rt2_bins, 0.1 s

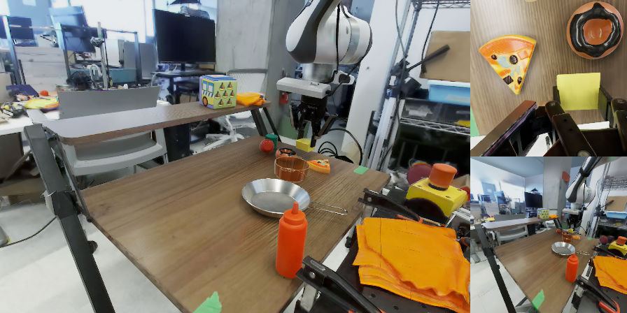R 587 -288 50, 1 1 -100, 100 -6 1, 41. Camera 256 412 292, 60 -70 -38, -74 -67 6

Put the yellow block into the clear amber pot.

0 126 134 133 128 128 143 252
